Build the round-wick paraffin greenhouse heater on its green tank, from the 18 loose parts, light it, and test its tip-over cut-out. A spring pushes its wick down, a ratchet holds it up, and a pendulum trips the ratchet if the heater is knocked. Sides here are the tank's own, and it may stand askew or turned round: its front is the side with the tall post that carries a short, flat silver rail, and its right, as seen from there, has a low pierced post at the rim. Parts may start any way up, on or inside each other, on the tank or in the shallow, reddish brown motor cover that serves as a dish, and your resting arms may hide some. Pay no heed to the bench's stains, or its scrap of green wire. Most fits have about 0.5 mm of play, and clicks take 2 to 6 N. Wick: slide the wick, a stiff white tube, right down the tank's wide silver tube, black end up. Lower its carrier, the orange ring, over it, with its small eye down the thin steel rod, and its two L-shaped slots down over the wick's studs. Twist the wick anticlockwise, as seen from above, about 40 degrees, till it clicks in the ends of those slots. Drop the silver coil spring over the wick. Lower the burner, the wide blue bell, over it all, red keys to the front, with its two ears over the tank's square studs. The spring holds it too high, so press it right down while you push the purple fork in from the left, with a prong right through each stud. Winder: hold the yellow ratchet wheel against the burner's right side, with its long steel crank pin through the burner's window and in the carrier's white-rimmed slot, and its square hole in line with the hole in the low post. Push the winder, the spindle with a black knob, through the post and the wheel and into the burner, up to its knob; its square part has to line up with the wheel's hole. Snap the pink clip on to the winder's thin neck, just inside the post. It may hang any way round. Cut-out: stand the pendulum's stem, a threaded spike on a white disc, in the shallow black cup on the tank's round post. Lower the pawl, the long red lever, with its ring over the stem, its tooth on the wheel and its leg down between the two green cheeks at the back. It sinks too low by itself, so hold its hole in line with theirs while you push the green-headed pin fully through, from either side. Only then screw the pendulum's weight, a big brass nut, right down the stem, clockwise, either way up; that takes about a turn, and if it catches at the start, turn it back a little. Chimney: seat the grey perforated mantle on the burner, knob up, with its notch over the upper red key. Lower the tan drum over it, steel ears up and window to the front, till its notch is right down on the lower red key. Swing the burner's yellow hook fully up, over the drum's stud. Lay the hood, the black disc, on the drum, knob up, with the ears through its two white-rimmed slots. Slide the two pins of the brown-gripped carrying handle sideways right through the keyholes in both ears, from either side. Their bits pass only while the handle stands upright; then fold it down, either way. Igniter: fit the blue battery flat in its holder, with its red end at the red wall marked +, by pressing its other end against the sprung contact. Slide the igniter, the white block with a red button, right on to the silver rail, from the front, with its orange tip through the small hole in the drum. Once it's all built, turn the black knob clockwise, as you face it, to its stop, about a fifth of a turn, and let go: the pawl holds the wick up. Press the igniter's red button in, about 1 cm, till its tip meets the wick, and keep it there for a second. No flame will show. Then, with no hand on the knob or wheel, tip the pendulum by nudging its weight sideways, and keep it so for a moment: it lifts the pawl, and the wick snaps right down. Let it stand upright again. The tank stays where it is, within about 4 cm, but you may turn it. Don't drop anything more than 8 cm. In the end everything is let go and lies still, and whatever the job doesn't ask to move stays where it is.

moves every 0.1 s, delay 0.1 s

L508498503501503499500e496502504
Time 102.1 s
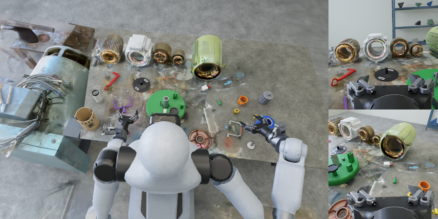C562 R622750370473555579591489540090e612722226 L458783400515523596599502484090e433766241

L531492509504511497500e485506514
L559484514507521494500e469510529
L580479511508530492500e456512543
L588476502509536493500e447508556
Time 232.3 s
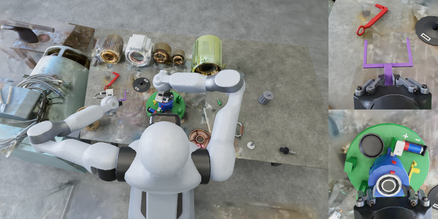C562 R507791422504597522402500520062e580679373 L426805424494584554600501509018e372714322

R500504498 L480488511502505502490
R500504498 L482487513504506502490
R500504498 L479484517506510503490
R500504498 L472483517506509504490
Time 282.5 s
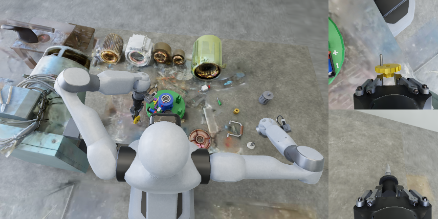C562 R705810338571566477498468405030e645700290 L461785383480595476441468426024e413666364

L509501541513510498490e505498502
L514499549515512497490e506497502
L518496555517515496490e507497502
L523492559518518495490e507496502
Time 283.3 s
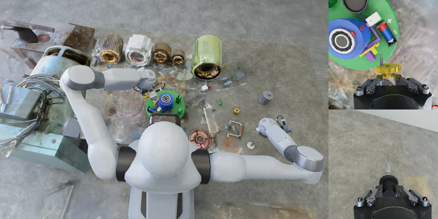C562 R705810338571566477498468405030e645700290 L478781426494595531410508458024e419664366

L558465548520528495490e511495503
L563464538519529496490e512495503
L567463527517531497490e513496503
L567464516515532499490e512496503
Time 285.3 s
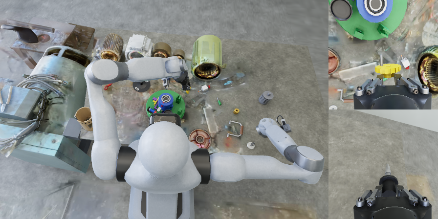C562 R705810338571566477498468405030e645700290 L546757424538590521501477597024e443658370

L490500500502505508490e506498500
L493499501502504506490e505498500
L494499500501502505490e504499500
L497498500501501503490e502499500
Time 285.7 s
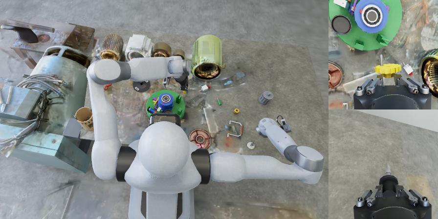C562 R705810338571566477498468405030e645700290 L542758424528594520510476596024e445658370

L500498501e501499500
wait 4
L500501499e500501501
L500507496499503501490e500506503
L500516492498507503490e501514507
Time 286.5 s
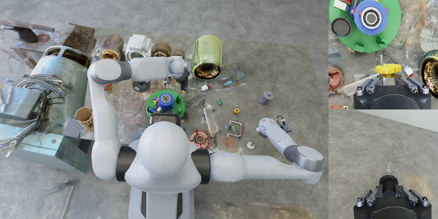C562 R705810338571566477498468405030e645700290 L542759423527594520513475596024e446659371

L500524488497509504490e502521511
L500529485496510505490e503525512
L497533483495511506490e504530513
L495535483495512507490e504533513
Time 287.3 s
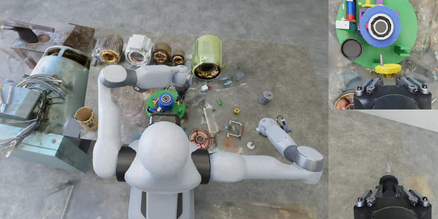C562 R705810338571566477498468405030e645700290 L538783414511599506545489589024e448680379

L488527488496507507490e504530505
L490522491497505506490e502525503
L492517493498504505490e502519502
L497510495499502502490e501512501
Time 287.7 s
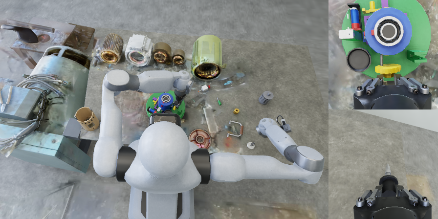C562 R705810338571566477498468405030e645700290 L533793410500600502554498584024e449691381

L500504498e500505500
hold
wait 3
R501499501500499499490e500500501
R503498503499496498490e500500501
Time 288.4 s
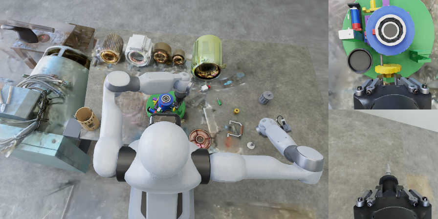C562 R705810338571566477499468405030e645700290 L532795409499600502555499583024e450694381

R504497507498492496490e500500501
R505497510497489494490e500500501
R505496514497486493490e500500501
R503496519496482493490e500501499
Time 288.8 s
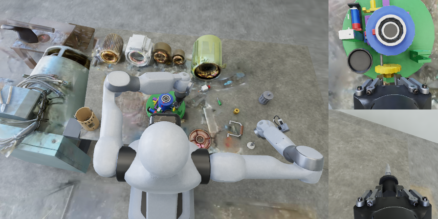C562 R708808342579560485508465407030e645700290 L532795409499600501555499583024e450694381

R499496522495480492490e500501499
R494498523495478492490e500500500
R487498529495476492490e500500499
R480500531495475492490e500500499
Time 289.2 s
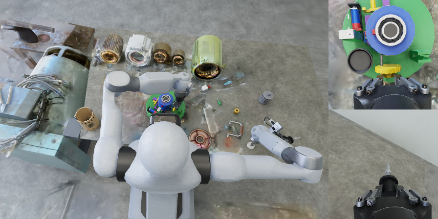C562 R708805354587548508532456416030e645700290 L532795409499600501555499583024e450694381

R472502532495473493490e500500499
R465503532495472494490e500500498
R459505529495473494490e500500499
R454507526495474495490e500500501
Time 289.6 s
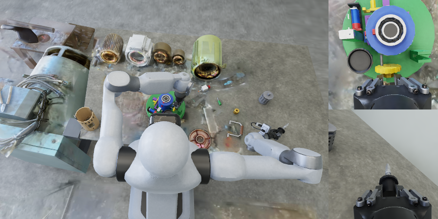C562 R695804372581539544559444441030e645700289 L532795409500600501555499583024e450694381

R449509524495474496490e500500500
R448509518496476497490e500500500
R449510513496478498490e500500499
R452509510497481498490e500500499
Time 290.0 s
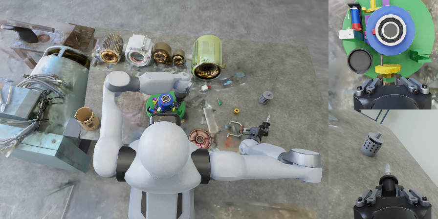C562 R676806382565538566571438466030e645700290 L532795409500600501555499583024e450694381

R457506507498484499490e500500500
R463506504498486500490e500500498
R474504501499490500490e500500498
R486502499499495499490e500500500
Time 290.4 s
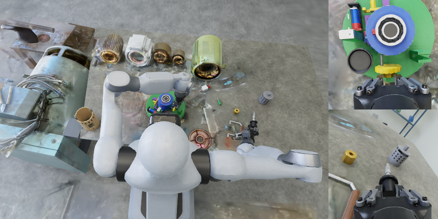C562 R659808386548539578576436485030e645700289 L532795409500600501555499583024e450694381

R494500500e500500501
R498499501
hold
hold
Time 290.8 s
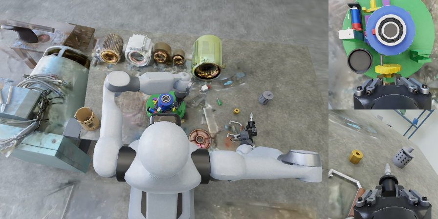C562 R657809386546539579576436488030e645700290 L532795409500600501555499583024e450694381

hold
R494499505500498500490e500500501
R477497515501491500490e500500506
R452495527502481499490e500500512
R431494533502474498490e500501517
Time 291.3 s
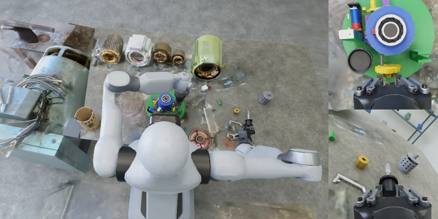C562 R647807392535537586576435498030e645700293 L532795409500600501555499583024e450694381

R413494532502469497490e499501521
R400494525502466497490e498502524
R393495514502464496490e497501526
R393496501502463496490e496502526
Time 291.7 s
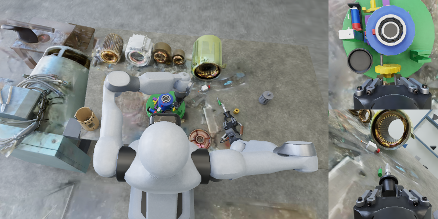C562 R611804404496534594567431527030e645701300 L532795409500600501555499583024e450694381

R400498489502465496490e496502524
R413499481502468495490e496502522
R428500478502473496490e496502519
R448500481502481497490e497502514
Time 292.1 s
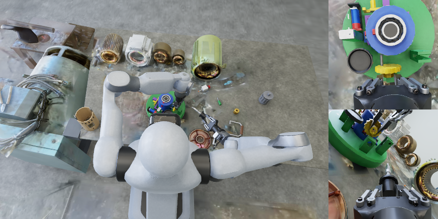C562 R569803400453532582541425553030e643702310 L532795409500600501555499583024e450694381

R470501487501489498490e498502508
R489501494500495500490e499500503
R498501498
hold
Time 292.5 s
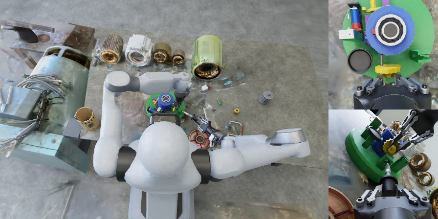C562 R558803396442532575531424557030e642702314 L532795409500600501555499583024e450694381

hold
hold
L499507500
L499513500501499500490
L498512500
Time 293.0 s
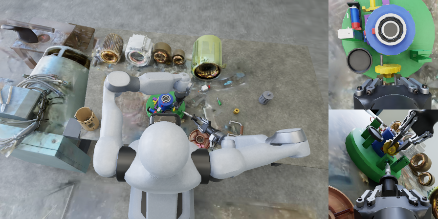C562 R558803396442532575531424557030e642702314 L533797409500600502555499584024e450694381

L498509502e507487499
L498508505e510483499
L496507507
L498504505
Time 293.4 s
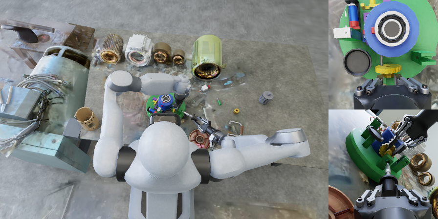C562 R558803396442532575531424557030e642702314 L532801410500600502554499584024e452692381

L499504504
L499506504e505495500
L499507505e506495500
L498504506
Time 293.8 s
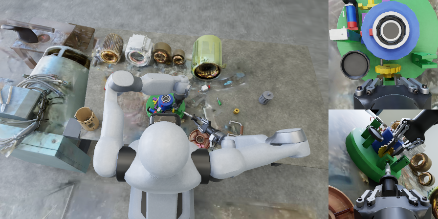C562 R558803396442532575531424557030e642702314 L532803411500600502554499584024e453692381

L499502504
hold
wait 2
L498500502
L496500504
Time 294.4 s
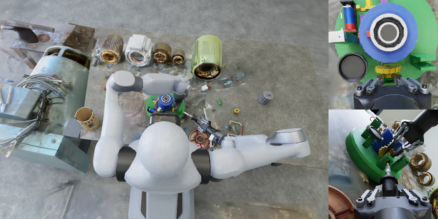C562 R558803396442532575531424557030e642702314 L532804412500600502554498584024e454691381

L494500505
L493500506499500501490
L495499504
L497499503
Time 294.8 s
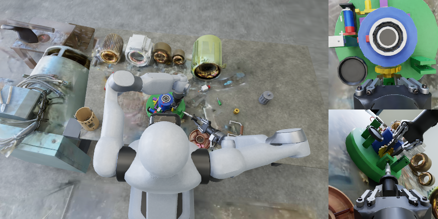C562 R558803396442532575531424557030e642702314 L530804413499600501554499584024e453691381

L498500501
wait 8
R498500500
R496500500501501499490
R496499501
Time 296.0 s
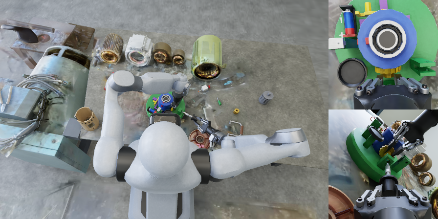C562 R558803396442532575531424557030e642702314 L530804414499600501555500584024e454691381

R494498501501500500490
R497498502
R499498501
hold
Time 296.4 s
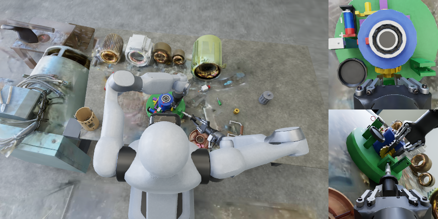C562 R556803396443532575530423556030e642703315 L529804414499600501555500584024e454691381

hold
hold
hold
R500498501
R500498501
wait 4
R499500501
R497500502
R495500502
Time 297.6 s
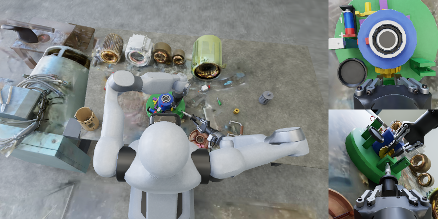C562 R556803396443532576530423556030e642703315 L529804414499600501555500584024e454691381

R495500502
R496501502
R496501502
R495501502
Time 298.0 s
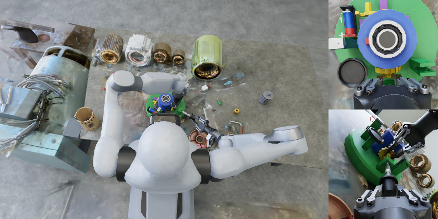C562 R554802397443532576530423556030e641703317 L529804414499600501555500584024e454691381

R495501502
R495500501
R496500501
R495501501
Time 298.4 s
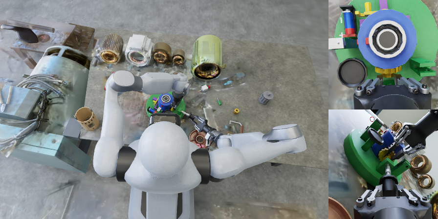C562 R553802398443532576530423556030e641703319 L529804414499600501555500584024e454691381

R495501502
R495501502
R496501502
R496501501
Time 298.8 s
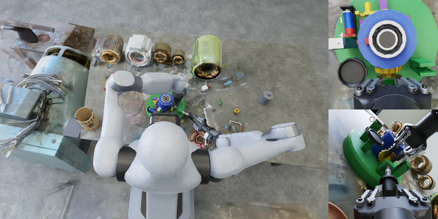C562 R551802399443532576530423556030e640704321 L529804414499600501555500584024e454691381

R496501501
R495501502
R495501502
R495501501
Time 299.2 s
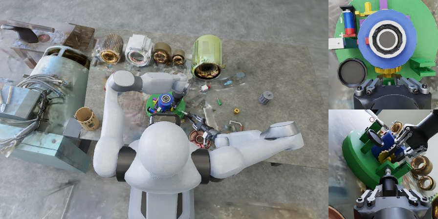C562 R549802400443532576530423556030e639704323 L529804414499600501555500584024e454691381

R496501501
R496500501
R496501502
R495501502
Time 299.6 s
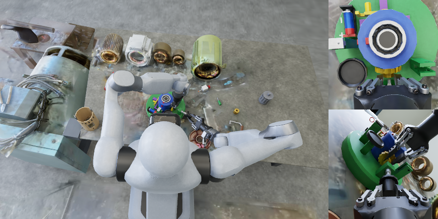C562 R548802401443532576530423556030e639705324 L529804414499600501555500584024e454691381

R495501502
R495501502
R496501502
R496500502
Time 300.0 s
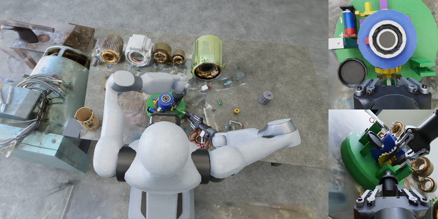C562 R546802402443532576530423556030e638705326 L529804414499600501555500584024e454691381

R496500502
R495501502
R495501502
R495501502
